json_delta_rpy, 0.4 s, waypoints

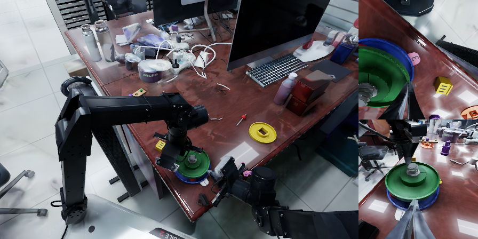R 267 -58 41, 33 88 -35, 94 -35 0, 0. L 290 75 52, 0 3 -100, 2 100 3, 3. Camera -43 -61 654, 61 24 -75, 36 -93 0

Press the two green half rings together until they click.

{"right": {"position": {"x": -0.4, "y": 0.1, "z": 0.0}}, "left": {"position": {"x": -0.5, "y": -1.1, "z": 1.0}, "rotation": {"roll": -0.6, "pitch": 0.3, "yaw": -0.5}, "grip": 0.18}}
